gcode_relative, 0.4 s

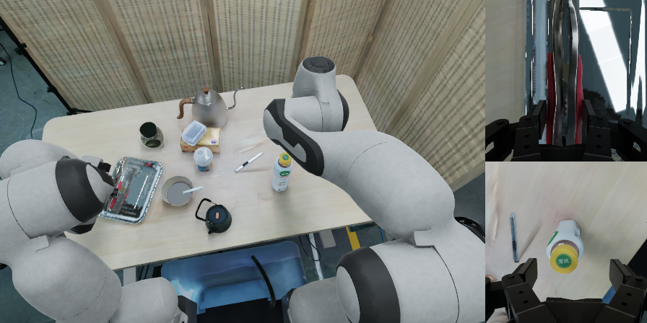R 446 -204 280, -2 2 -100, -81 -59 1, 70. L 419 443 58, 19 -6 -98, -25 -97 1, 35. Camera -41 -26 1096, 48 -2 -88, -6 -100 -1

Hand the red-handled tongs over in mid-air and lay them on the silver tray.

T1 G91 G1 X-5.6 Y-13.5 Z0.1 A-0.5 B-0.6 C-0.1 S70.3
T2 G91 G1 X0.6 Y-0.1 Z-15.1 A0.0 B0.0 C0.0 S0.0
